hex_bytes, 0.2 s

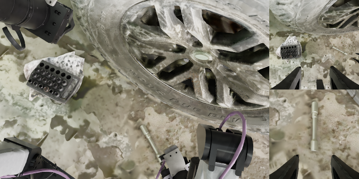R 111 1010 129, -31 74 59, 88 -1 48, 40. L -144 506 338, 27 88 40, 83 0 -55, 35. Camera 1138, 0 93 36, 100 0 0

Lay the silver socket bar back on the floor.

done
